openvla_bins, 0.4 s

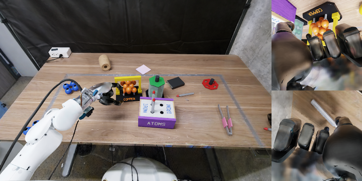R 639 175 656, 17 70 69, -19 71 -67, 25, tips -21 -143 240, -20 -178 240, -3 -138 146, 20 -138 142, 36 -148 131. L -70 32 677, 65 39 65, -8 -82 57, 38, tips -32 143 230, -32 189 231, -6 148 137, 11 154 131, 27 162 117. Camera 631, -1 -68 -73

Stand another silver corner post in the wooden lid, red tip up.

128 131 133 128 128 128 74 128 128 128 128 128 128 128 128 128 128 128 128 128 128 128 128 128 128 128 128 128 108 128 128 128 128 128 128 128 128 128 128 128 128 128 128 128
